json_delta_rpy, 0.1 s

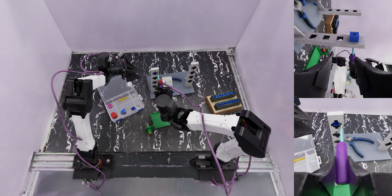R 304 -34 203, 98 10 -15, 10 -99 0, 22. L 425 82 175, 21 -97 -13, 3 -12 99, 46. Camera -186 13 939, 51 2 -86, 1 -100 -2

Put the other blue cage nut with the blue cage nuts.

{"right": {"grip": 0.13}, "left": {"position": {"x": 0.8, "y": -3.4, "z": 0.2}, "rotation": {"roll": -0.2, "pitch": 0.0, "yaw": -0.1}, "grip": 0.54}}
